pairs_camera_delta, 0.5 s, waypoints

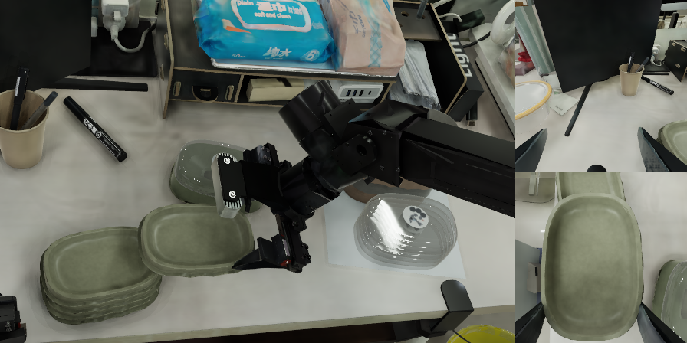R -26 77 810, -70 50 51, -16 -80 57, 80. L -324 109 647, -31 -70 64, 93 -8 37, 88. Camera 772, 21 -61 -76

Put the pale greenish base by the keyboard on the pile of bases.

R: position x=-70 y=+4 z=-14 rotation rx=+0.8 ry=-3.4 rz=-5.0 grip=-6 | L: position x=+0 y=+0 z=+0 rotation rx=+0.0 ry=+0.0 rz=+0.0
